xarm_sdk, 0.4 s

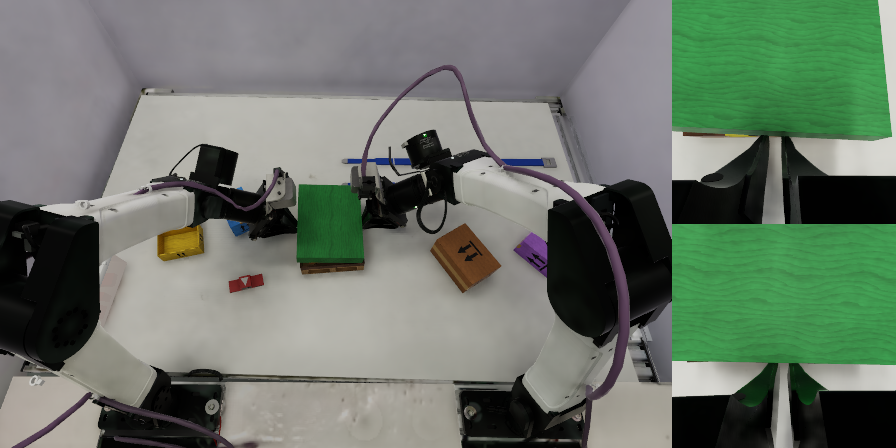R 341 -47 64, -6 80 -60, 100 8 1, 8. L 330 100 64, 8 -86 -51, -100 -10 0, 8. Camera 9 3 706, 45 1 -89, 2 -100 -1
right.set_servo_cartesian([341.5, -47.2, 63.7, 178.7, -53.4, 95.9])
right.set_gripper_position(72)
left.set_servo_cartesian([330.4, 100.4, 63.5, 179.9, -59.2, -84.3])
left.set_gripper_position(75)

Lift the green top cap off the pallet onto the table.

right.set_servo_cartesian([339.3, -27.1, 85.7, 176.4, -59.2, 101.2])
right.set_gripper_position(80)
left.set_servo_cartesian([330.8, 76.8, 90.0, 184.9, -66.0, -93.5])
left.set_gripper_position(70)
